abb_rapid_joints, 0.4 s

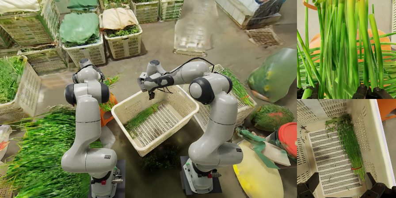R joints -3 34 31 -109 -15 139 -76, 561 -5 91, -3 13 -99, 94 34 1, 88. L joints -2 53 18 -83 -20 134 81, 714 451 16, 3 -2 -100, -85 -53 -1, 54. Camera -186 37 1144, 56 -3 -83, -6 -100 0
T_ROB_R: MoveAbsJ [-3.5,34.2,31.4,-108.6,-15.4,138.8,-75.7], vmax, fine, tool0;
T_ROB_R: g_MoveTo 87.8;
T_ROB_L: MoveAbsJ [-1.6,52.8,17.6,-82.7,-20.4,133.7,81.1], vmax, fine, tool0;
T_ROB_L: g_MoveTo 54.5;

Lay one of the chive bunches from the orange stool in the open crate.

T_ROB_R: MoveAbsJ [-3.8,33.7,31.4,-106.7,-13.9,136.3,-74.7], vmax, fine, tool0;
T_ROB_R: g_MoveTo 87.7;
T_ROB_L: MoveAbsJ [-6.3,42.7,20.3,-92.5,-17.4,131.6,78.7], vmax, fine, tool0;
T_ROB_L: g_MoveTo 15.3;
